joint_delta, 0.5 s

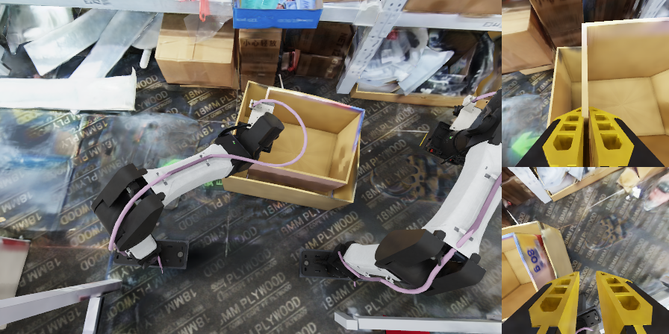R joints -34 89 95 -74 -3 -8, 290 -451 410, 33 -16 -93, -42 -91 0, 22. L joints -47 103 70 -15 -26 -25, 371 -21 291, 72 -14 -68, -20 -98 -1, 4. Camera 7 -5 1042, 30 0 -95, 6 -100 2

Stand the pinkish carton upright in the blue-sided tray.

R500500500500500500501 L491499452547501483496
